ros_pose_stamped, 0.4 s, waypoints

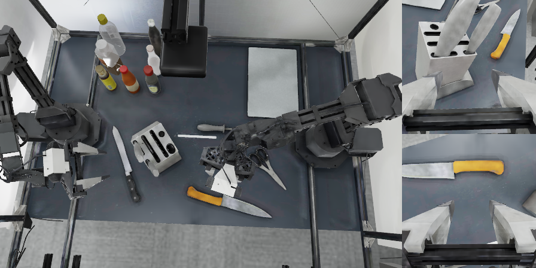R -170 -81 199, -35 15 -93, 25 97 7, 44. L -162 247 277, 23 -83 -50, -97 -26 -2, 61. Camera -267 -27 1037, 26 1 -96, 5 -100 0
right_pose: {position: {x: -0.1704, y: -0.0811, z: 0.1990}, orientation: {x: -0.117, y: -0.974, z: -0.056, w: 0.185}}
right_gripper: {position: 0.0444}
left_pose: {position: {x: -0.1622, y: 0.2469, z: 0.2772}, orientation: {x: 0.685, y: -0.530, z: 0.401, w: 0.298}}
left_gripper: {position: 0.0610}

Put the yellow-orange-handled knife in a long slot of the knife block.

right_pose: {position: {x: -0.1829, y: -0.0905, z: 0.1841}, orientation: {x: 0.112, y: -0.985, z: -0.085, w: 0.098}}
right_gripper: {position: 0.0450}
left_pose: {position: {x: -0.1623, y: 0.2469, z: 0.2771}, orientation: {x: 0.685, y: -0.530, z: 0.400, w: 0.299}}
left_gripper: {position: 0.0620}
